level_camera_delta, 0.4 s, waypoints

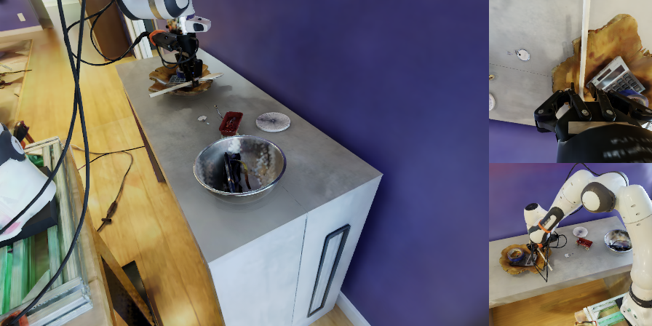R -208 383 915, 0 100 -1, -66 0 75, 40. Camera 439, -4 64 76, 100 6 0

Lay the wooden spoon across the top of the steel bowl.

R500498499500500500497
